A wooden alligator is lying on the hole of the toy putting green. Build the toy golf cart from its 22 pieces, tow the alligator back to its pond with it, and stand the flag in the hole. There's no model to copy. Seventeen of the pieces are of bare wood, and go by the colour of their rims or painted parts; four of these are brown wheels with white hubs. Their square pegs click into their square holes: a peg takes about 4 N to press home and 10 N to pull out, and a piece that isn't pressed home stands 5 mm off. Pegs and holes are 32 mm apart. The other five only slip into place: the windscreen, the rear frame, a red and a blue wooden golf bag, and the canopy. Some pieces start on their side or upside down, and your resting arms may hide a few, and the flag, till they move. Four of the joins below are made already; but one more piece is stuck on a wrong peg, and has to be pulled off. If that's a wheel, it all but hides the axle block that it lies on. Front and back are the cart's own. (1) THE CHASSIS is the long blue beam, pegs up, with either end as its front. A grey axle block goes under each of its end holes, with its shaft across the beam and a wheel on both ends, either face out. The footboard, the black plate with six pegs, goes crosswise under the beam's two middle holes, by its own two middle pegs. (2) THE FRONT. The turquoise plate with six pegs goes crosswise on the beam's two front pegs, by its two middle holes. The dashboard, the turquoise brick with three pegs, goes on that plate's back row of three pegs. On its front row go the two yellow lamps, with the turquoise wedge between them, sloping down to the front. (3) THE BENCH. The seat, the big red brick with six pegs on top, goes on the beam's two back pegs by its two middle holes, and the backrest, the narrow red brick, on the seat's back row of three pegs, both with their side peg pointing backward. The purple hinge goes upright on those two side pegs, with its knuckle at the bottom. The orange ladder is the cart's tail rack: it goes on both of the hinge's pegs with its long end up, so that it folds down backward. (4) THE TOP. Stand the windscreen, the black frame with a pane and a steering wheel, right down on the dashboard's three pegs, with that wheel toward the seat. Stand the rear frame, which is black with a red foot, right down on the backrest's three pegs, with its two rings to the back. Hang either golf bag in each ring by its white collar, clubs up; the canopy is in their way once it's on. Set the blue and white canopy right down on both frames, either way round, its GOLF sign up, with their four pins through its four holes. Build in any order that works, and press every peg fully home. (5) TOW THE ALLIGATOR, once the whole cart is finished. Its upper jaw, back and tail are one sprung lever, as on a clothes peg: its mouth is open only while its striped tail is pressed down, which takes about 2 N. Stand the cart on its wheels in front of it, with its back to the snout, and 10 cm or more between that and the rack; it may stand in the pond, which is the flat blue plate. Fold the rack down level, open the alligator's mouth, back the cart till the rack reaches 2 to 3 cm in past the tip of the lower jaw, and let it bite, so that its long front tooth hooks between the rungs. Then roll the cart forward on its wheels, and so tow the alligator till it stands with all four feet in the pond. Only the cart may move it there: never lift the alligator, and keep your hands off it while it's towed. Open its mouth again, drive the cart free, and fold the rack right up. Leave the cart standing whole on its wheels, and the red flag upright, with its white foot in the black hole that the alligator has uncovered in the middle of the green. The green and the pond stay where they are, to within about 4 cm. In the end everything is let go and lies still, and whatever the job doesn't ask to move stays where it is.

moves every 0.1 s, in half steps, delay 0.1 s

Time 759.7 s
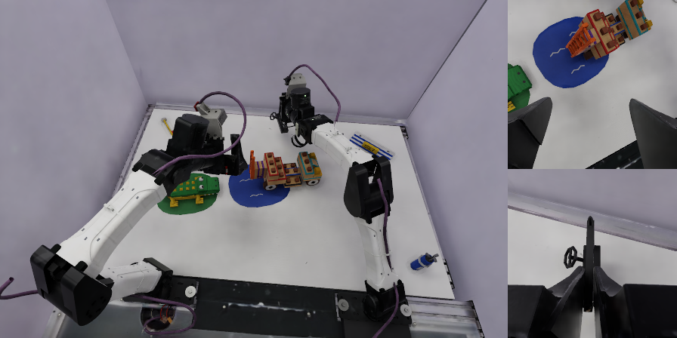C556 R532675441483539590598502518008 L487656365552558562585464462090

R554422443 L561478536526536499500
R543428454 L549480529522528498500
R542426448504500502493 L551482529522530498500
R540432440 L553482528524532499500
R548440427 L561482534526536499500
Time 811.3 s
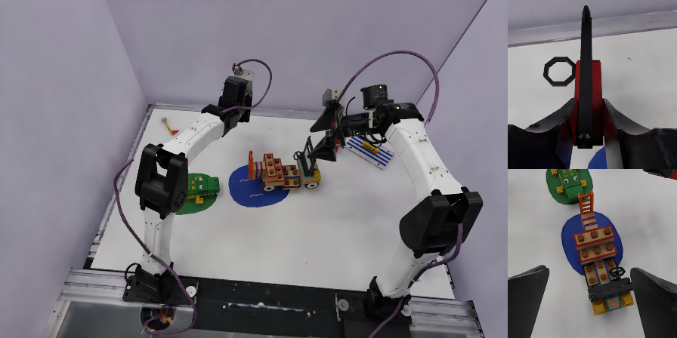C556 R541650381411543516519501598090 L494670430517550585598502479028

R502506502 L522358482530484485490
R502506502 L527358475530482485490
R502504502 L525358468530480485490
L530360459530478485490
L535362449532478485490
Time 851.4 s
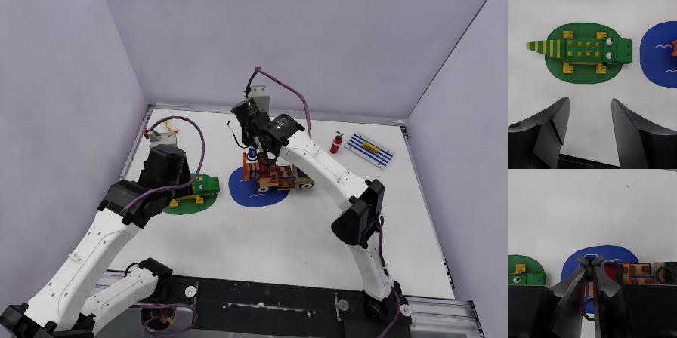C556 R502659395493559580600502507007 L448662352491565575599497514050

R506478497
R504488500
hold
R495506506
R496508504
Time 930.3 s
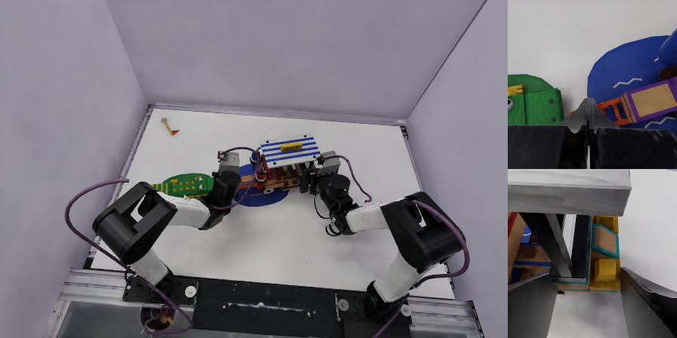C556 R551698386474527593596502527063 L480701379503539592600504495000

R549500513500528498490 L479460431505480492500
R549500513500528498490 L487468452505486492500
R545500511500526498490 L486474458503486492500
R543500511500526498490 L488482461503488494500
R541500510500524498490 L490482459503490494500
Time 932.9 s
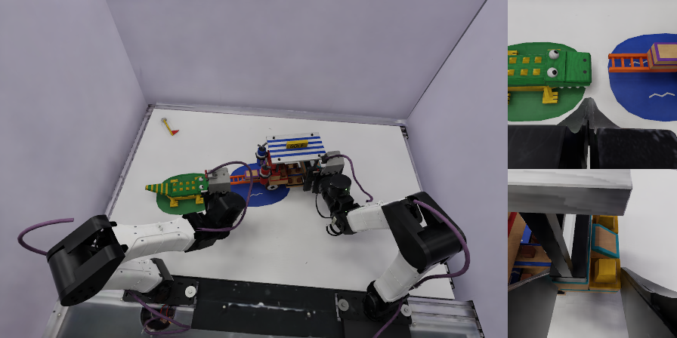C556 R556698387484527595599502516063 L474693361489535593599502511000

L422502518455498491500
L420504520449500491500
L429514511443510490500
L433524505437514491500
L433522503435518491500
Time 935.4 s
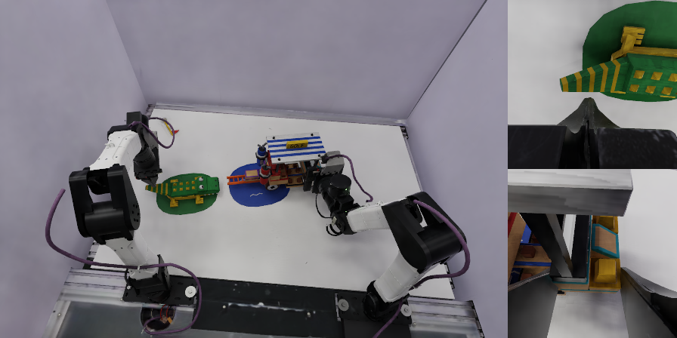C556 R556698387484527595599502516063 L419698372492598517598504521000

L504502504499506492500
L503502506499504492500
L503502506499504492500
L502502504499504492500
L502502502499502494500
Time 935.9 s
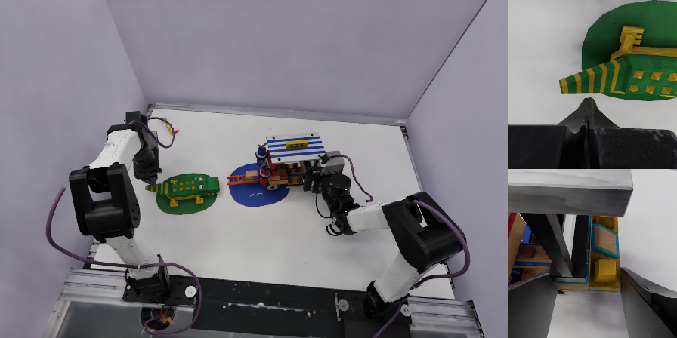C556 R556698387484527595599502516063 L419698373495598517598502519000

hold
hold
hold
hold
hold
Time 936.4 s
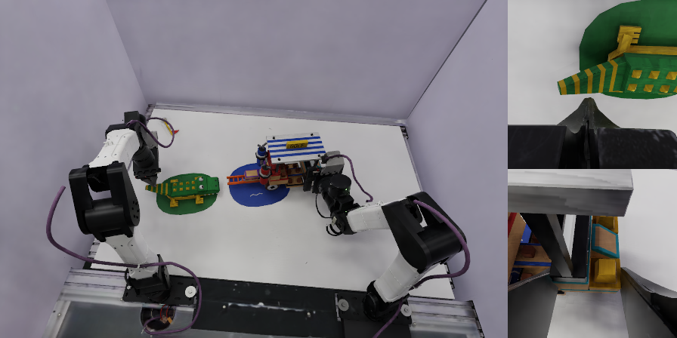C556 R556698387484527595599502516063 L420698373497599516598500519000

hold
L500516502
L499530506
L498542504
L496550500
L494552495
L492548497
L490544501502500502500
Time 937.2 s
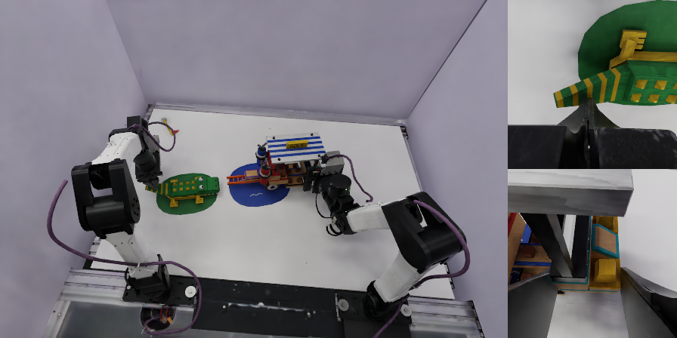C556 R556698387484527595599502516063 L419704372497599515598500519000

L492540501
L494538501
L494536501
L494536499
L494530499
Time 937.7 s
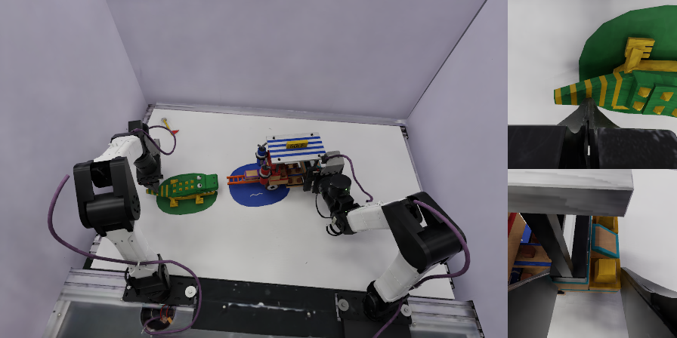C556 R556698387484527595599502516063 L419708373497599515598500518000

L496528500
L496528500
L496526498
L496522498
L496518498
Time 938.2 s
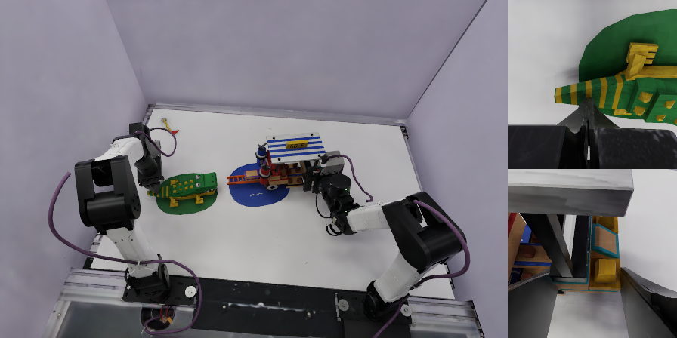C556 R556698387484527595599502516063 L419710373497599515598500518000

L496518498
L496516498
L496516498
L496514496
L496510498
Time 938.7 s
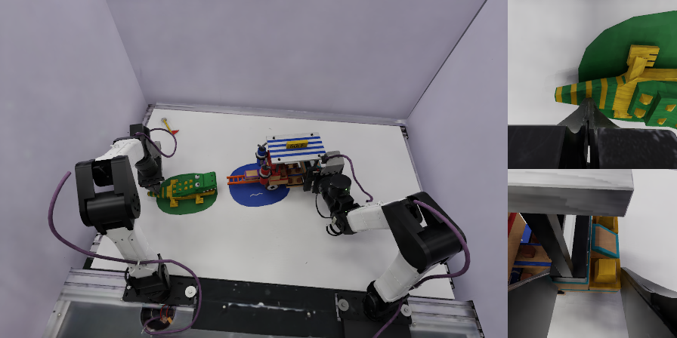C556 R556698387484527595599502516063 L419712373497599516598500518000

L496506498
L498502496
hold
hold
hold
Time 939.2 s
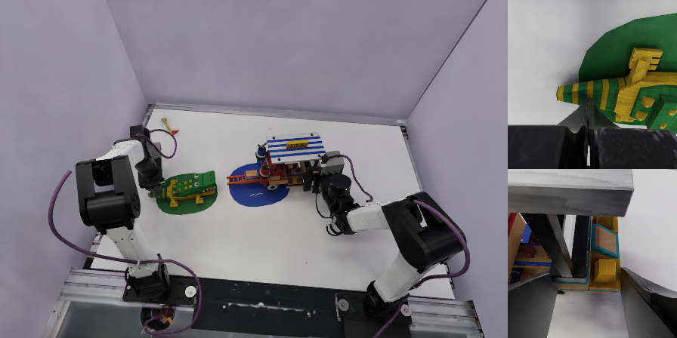C556 R556698387484527595599502516063 L418713373497599517598500518000

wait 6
R496500500
R490500499
R482498500
R476498499
R464498498
R456496497502498502490
R448496499
R445494502
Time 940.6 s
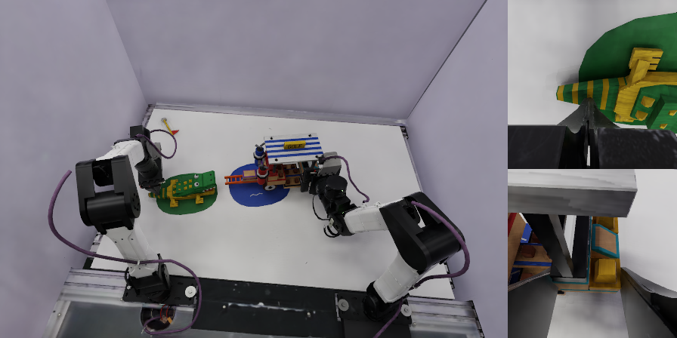C556 R553698386486527595599501514063 L419713373497599516598500518000

R439494504
R437494504
R449496505
R455496503
R457496504
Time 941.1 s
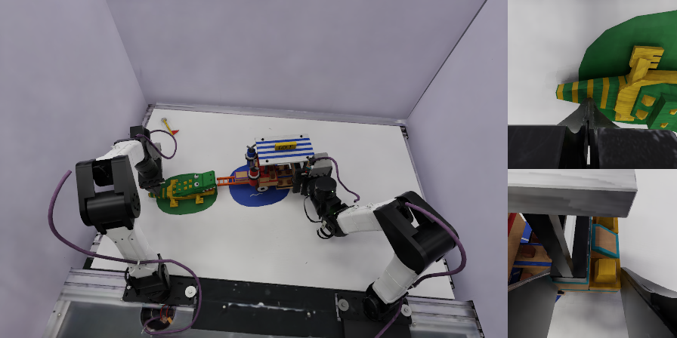C556 R547698385485527595599501515063 L419713372497599516598500518000

R457496504
R455496505
R457496506
R459496506
R463496506
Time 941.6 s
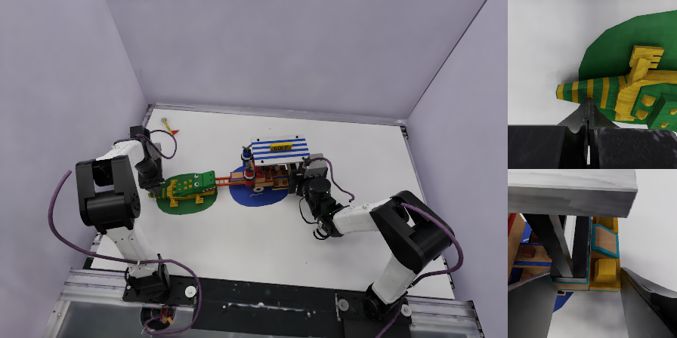C556 R543698384485527595599501515063 L419713372497599516598500518000

R465496504
R465496504
R465496506
R467496507
R473496507
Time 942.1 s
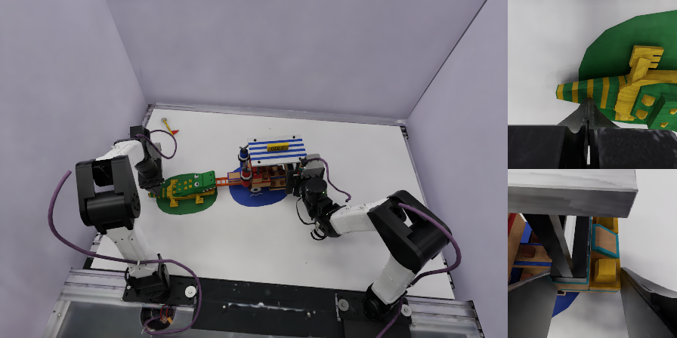C556 R540698384485527595599501515063 L419713372497599516598500518000

R477496508
R477496508
R477494508
R479494506
R487494505
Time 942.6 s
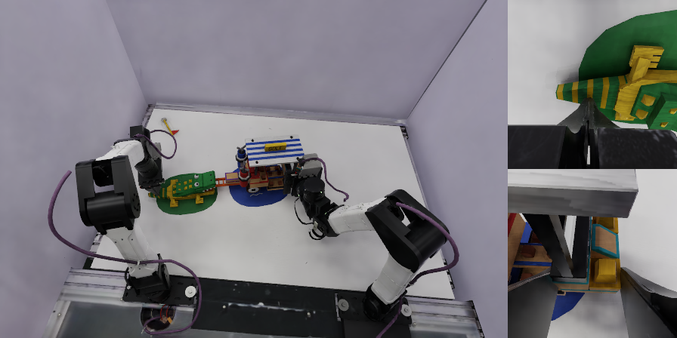C556 R539698384484527595599501517063 L419713372497599516598500518000

R495494506
R500494504
R504494504
R504494504
R504494504
R502494504
R502496504
R502496504
R502496504
R502496504
R502496504
R502496502 L498496502
R502496502 L498492502
R502496502 L500486502
R502496502 L500480502
R502496502 L500470502
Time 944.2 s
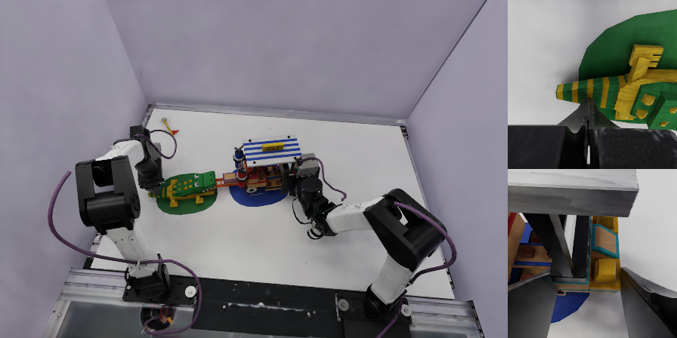C556 R537698384483527595598501518063 L419712372497599516598500518000

R500496502 L501464506
R500496502 L501456510
R500496502 L503454512
R500496502 L505450515
R500496500 L506448517
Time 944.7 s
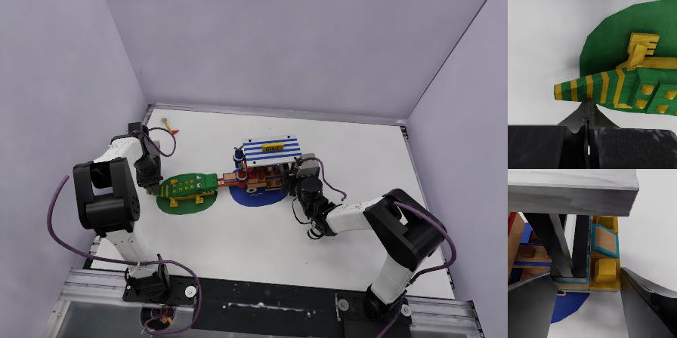C556 R537698384483527595598501518063 L419707371497599514598500519000

R500496500 L504442517
R500496502 L505438515506500501500
R502496502 L505436513506498501500
L503434510
L503450510
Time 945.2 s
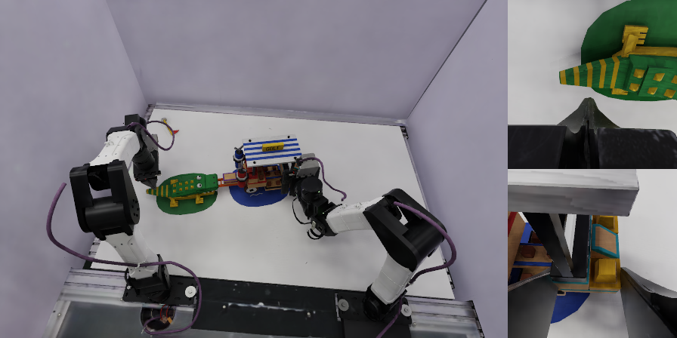C556 R537698384483527595598501518063 L419699372497599515598500518000

R498496500 L505466511
L505480509
L505484511
L503484514
L502484516506498501500
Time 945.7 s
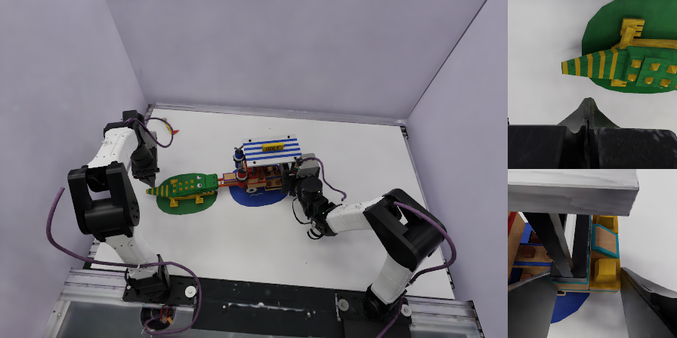C556 R537698384483527595598501518063 L419696371497599514598500518000

L503486514
L501490510
L502496504
L500496502
hold
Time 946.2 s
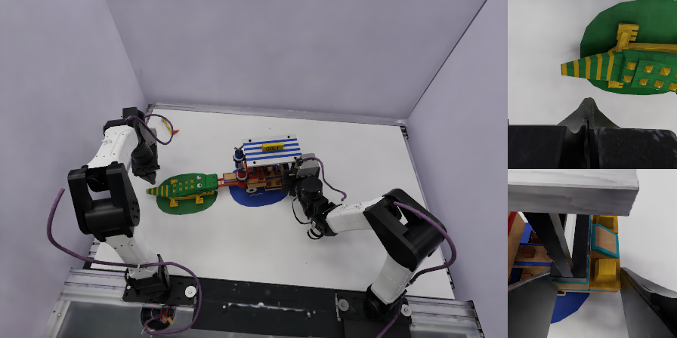C556 R537698384483527595598501518063 L419695373497599516598500519000

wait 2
R508498503
R516498504
R526500503
R534502504
R548502503498500502490
R558504502
R568506501
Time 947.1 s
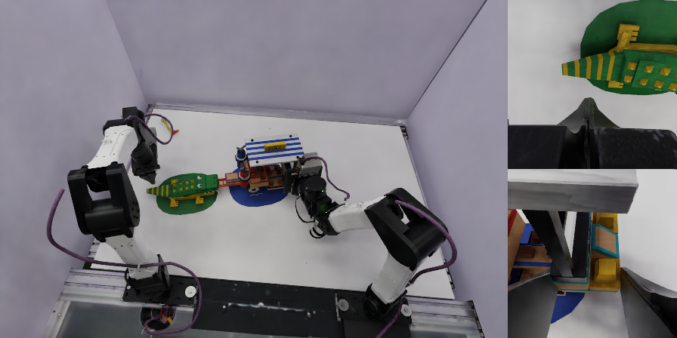C556 R541698386481527595598501519063 L419694373497599517598500519000

R572508500
R576510500496502500490
R577512498494502499490
R579514498492500499490
R581516496492500499490
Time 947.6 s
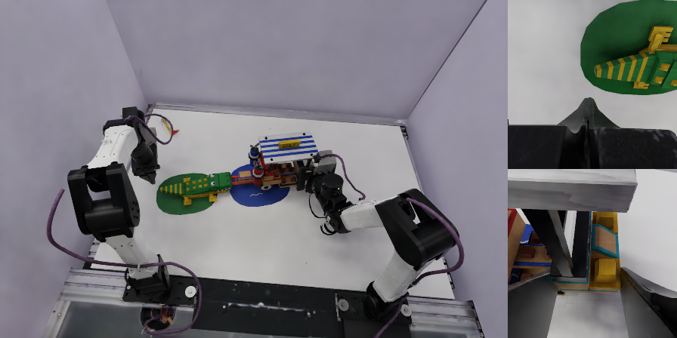C556 R553698388482527595598502519063 L419694373497599517598500519000

R583518495492500499490
R583520493492500499490
R579522490492500497490
R578524488490498497490
R578524488490498495490
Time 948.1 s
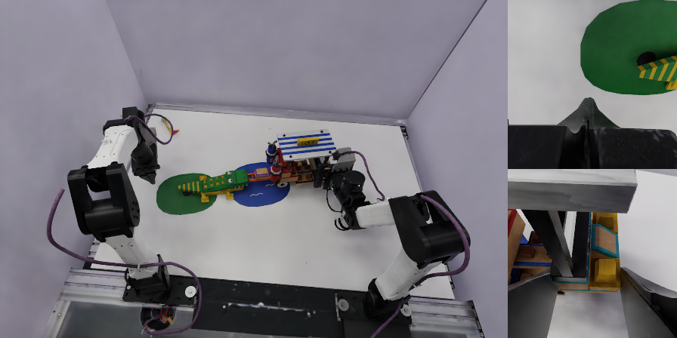C556 R568698391482526595598502518063 L419694373497599517598500519000

R580524488488498495490
R578524488488498495490
R571524489490496499490
R561522490490494501490
R559522492490492501490
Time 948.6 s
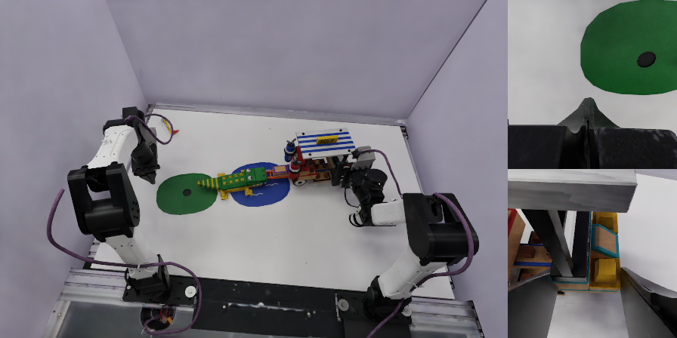C556 R585698392486526595599499514063 L419694373497599517598500519000

R553522495490492501490
R551522497490490503490
R546522499490490503490
R544522499490490503490
R527522495490492503490
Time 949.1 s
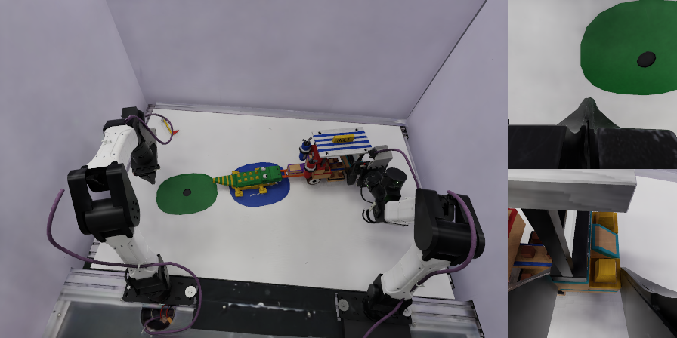C556 R597698394486526595599499514063 L419694373496599517598500519000

R521522494490492503490
R517522494490492503490
R517522496490492503490
R517522496490492503490
R515522493490492503490
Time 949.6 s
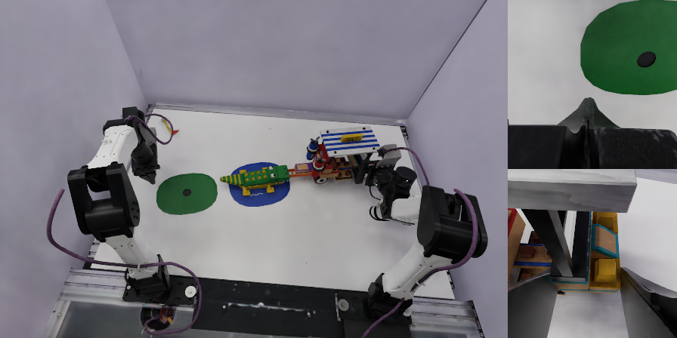C556 R603698395486527595599499515063 L419694373496599517598500519000

R513522493490494503490
R509522493490494503490
R509522493490494503490
R511522493490494503490
R511522491490494503490
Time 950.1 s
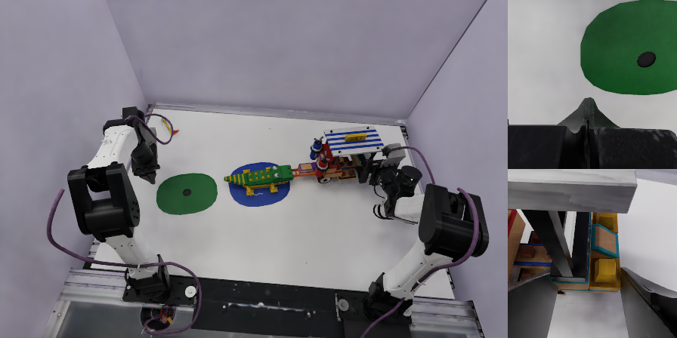C556 R606698395485527595599499516063 L419694373496599517598500519000

R505522490492494503490
R501522490492494503490
R497522490492494503490
R495522489492494503490
R495522489492494503490
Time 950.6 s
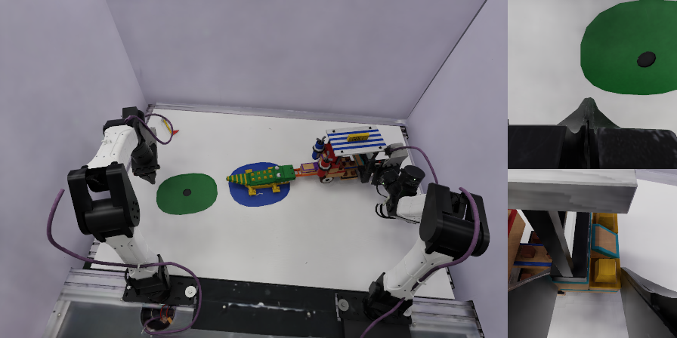C556 R607698395485527595599499516063 L419694373496599517598500519000

R495522489490494503490
R495522489492496503490
R493522489492496503490
R491520489492496503490
R491520489492496503490
R491520489492496503490
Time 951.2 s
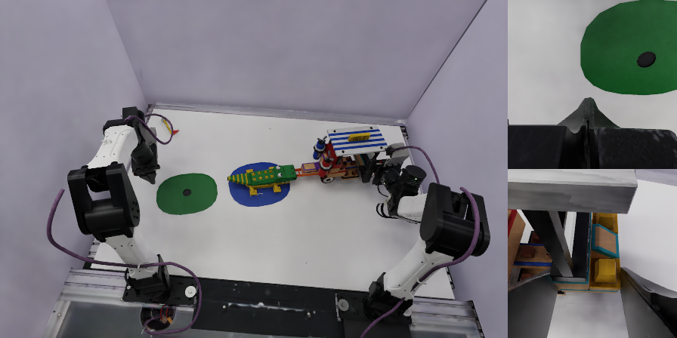C556 R608698396485527595599499516063 L419694373496599517598500519000

R491520489492496503490
R491520489492496503490
R491520489492496503490 L530498505500510500500
R491518491492496503490 L559496508500518500500
R491516491494498503490 L585494511500526498500
R491516491494498503490 L570496507500522498500
R491516491494498503490 L566494507498518498500
R493516491494498503490 L568496507498518498500
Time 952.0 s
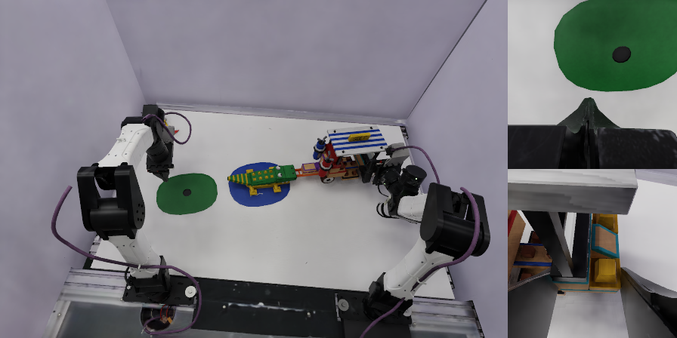C556 R608698396485527595599499516063 L432693375498598518600501504000

R493516491494498503490 L583494511498522498500
R493516491494498503490 L570502505496518498500
R493514491494498503490 L570508503494518499500
R493514491494498503490 L570514503492516499500
R493514491494498503490 L582514507492520499500
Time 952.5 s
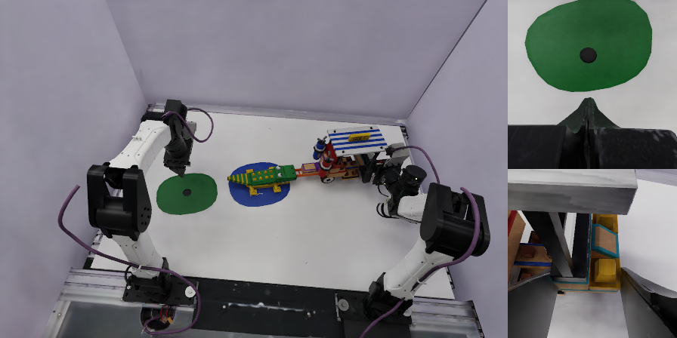C556 R608698396485527595599499516063 L446689378501598521599501489000

R493514491494498503490 L568516503492516499500
R493514491494498503490 L568516503492518501500
R493514491494498503490 L568516503490518501500
R493514491494498503490 L580514508490522501500
R493516491494498503490 L566518503490518501500
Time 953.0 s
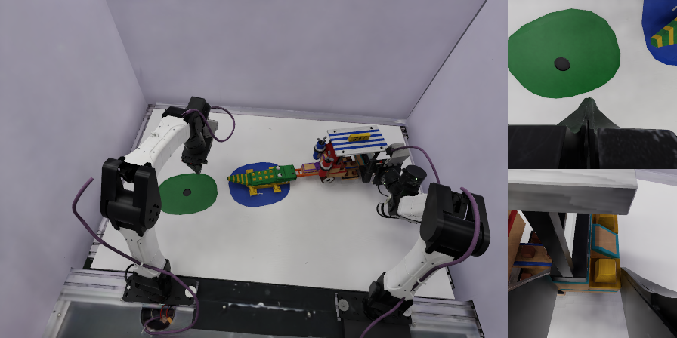C556 R608698396485527595599499516063 L461688380505598520596501473000

R493516491494498503490 L568518501490518501500
R493516491494498503490 L562518498490518503500
R493514491494498503490 L568516503492520503500
R493514491494498503490 L564518501492520503500
R493514491494498503490 L541522496492514503500
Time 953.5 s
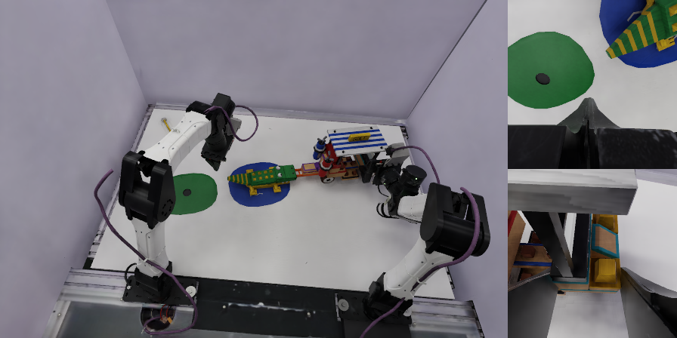C556 R608698396485527595599499516063 L476687382507598520592501460000

R493514491494498503490 L528528497492510503500
R493516491494498503490 L520534498492508503500
R493514491494498503490 L524536501492510503500
R493514491494498503490 L524536502492510503500
R493514491494498503490 L524532502492510503500
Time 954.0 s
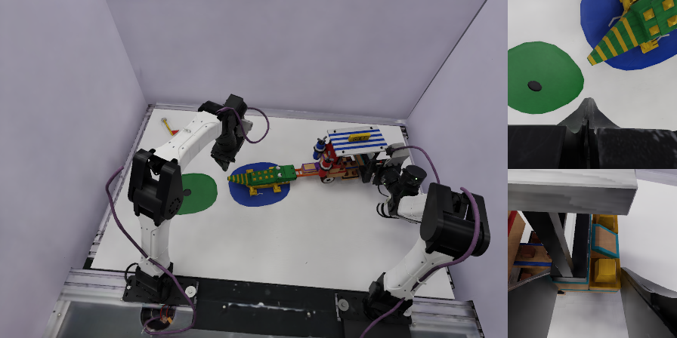C556 R608698396485527595599499516063 L481688382508598518590501456000

R493514491494498503490 L520530502494508501500
R493516491494498503490 L518530500494508501500
R493514491494498503490 L518532498494508501500
R493514491494498503490 L518532500494508501500
R493514491494498503490 L514530501494506501500
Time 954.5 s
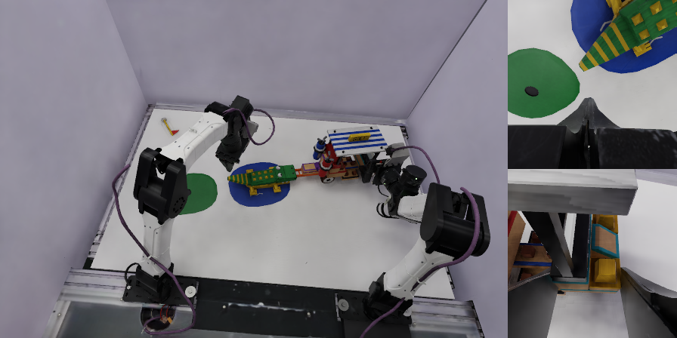C556 R608698396485527595599499516063 L484690382508598517588501453000

R493516491494498503490 L510528505494504501500
R493514491494498503490 L506524505496504502500
R493514491494498503490 L506524503494504501500
R493514491494498503490 L504524500494504501500
R493514491494498503490 L504524500494504501500
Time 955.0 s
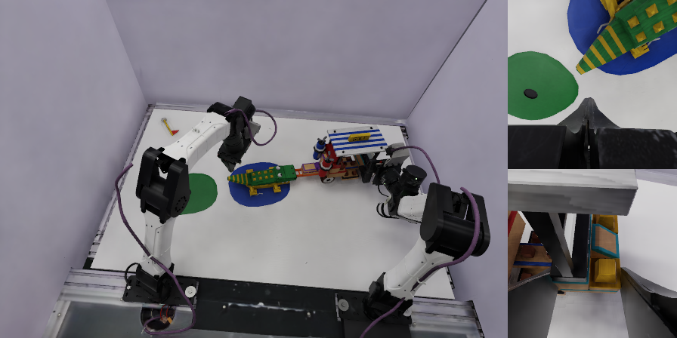C556 R608698396484527595599499516063 L485690383508598517588501452000

R493514491494498503490 L502522498494502501500
R493514491494498503490 L502516498
R493514491494498503490 L502506498
R493514491494498503490
R493516491494498503490
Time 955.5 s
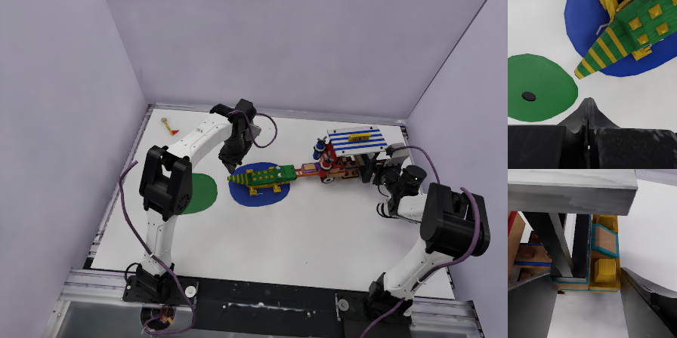C556 R608698396484527595599499516063 L485693383507599515587501451000

R493514491494498503490
R493514491494498503490
R493514493494498503490 L519518512500502500500
R493514491494498503490 L540538524502504500500
R493514491494498503490 L540538524
R493514491494498503490 L528542519
R493514493494498503490 L511536511
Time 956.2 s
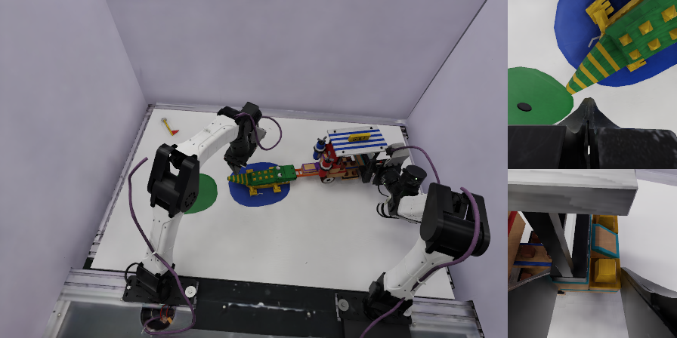C556 R608698395484527595599499516063 L490699384507599512585500448000

R493514491494498503490 L499532512504498496500
R493514491494498503490 L489544505
R493514491494498503490 L488544501
R493514491494498503490 L490540503500498500500
R493514491494498503490 L491532505
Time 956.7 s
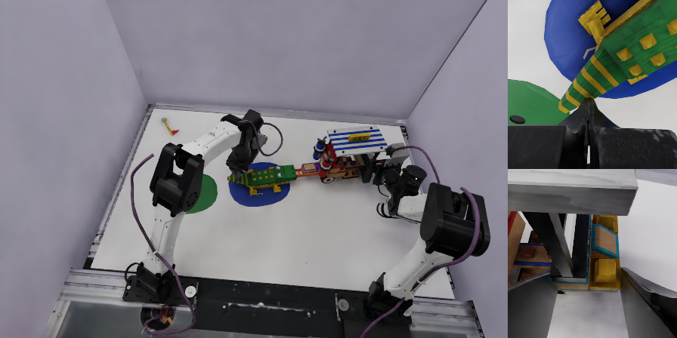C556 R608698395484527595599499516063 L490706384508599513585500448000

R493514491494498503490 L493528507
R493514493494500503490 L489534505
R495514493494500503490 L490534503
R495514493494500503490 L490534503
R497514492494502503490 L490530503
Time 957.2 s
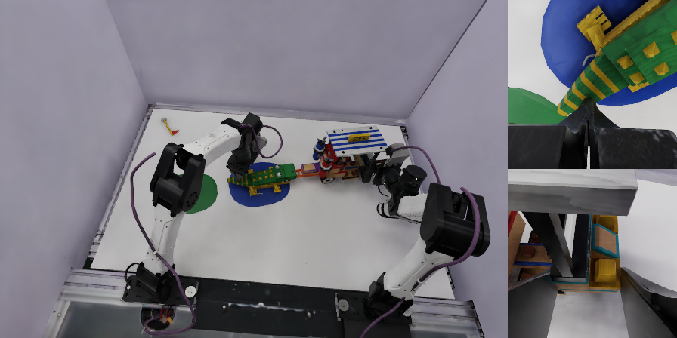C556 R608698395484527595598499517063 L490709384508599514585500448000

R497514492494500503490 L490528503
R497514492494502503490 L490530503
R499514494494502503490 L490528503
R497514494494502503490 L490524503
R499514494494502503490 L488522503
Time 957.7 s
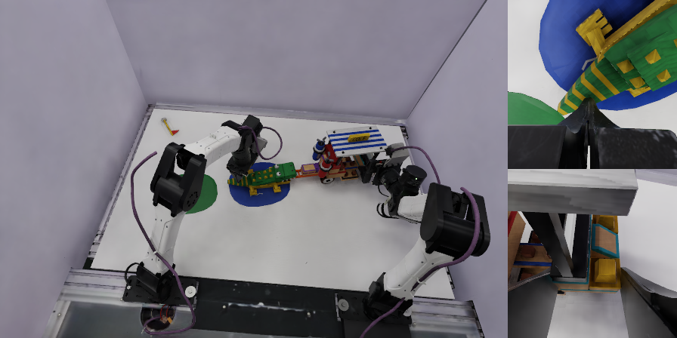C556 R608698395483527595598499518063 L490711384509599514585500448000

R499514494494502503490 L488518501
R499514494494502503490 L488518501
R497514494494502503490 L488518501
R497514494494502503490 L490514501
R497514494494502503490 L490512501
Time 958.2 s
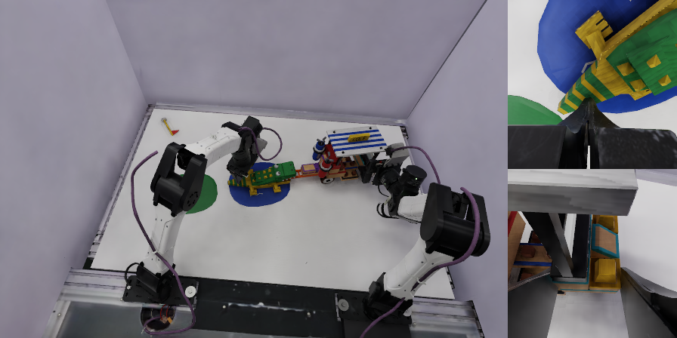C556 R608698395483527595598499518063 L490712385509599514585500448000

R499514492494502503490 L490508501
R499514492494502503490 L492504499
R499514494494502503490 L494502499
R497514494494502503490
R497514494494502503490
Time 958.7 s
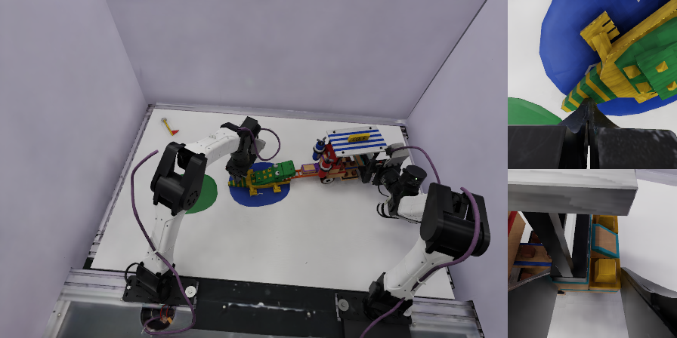C556 R608698395483527595598499518063 L489713385509599514586499448000

R497516492494502503490
R499514492494502503490
R499514492494502503490
R499514494494502503490
R497514494494502503490
R497514494494502503490
R497514494494502503490
R499514494494502503490
R507514495494502503490
R513514495494502503490
R524514497494502503490
R536514500494502503490
R550514503494504503490
R562514504494508503490
R568514505496508504490
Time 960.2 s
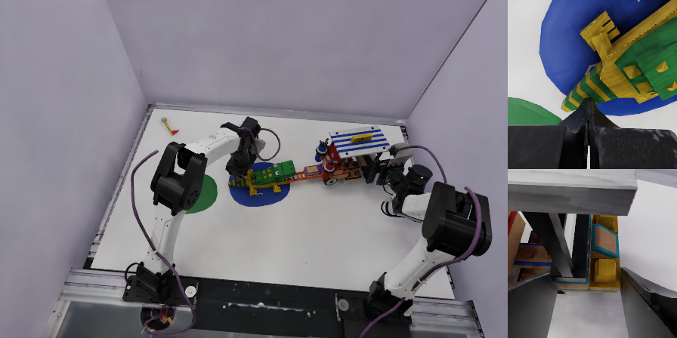C556 R612698396479527594598499522063 L489713385509599513586500448000

R570514505496508504490
R570514507496508504490
R570514507494510503490
R566514507494510503490
R562514506494510503490
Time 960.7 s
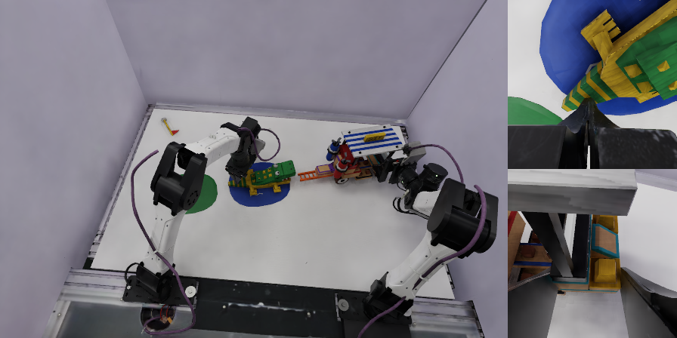C556 R623698397478527594597499523063 L489713385508599513586500448000

R554514504494510503490
R548514503496510504490
R542514502496510504490
R540514502496512504490
R540514502496512504490
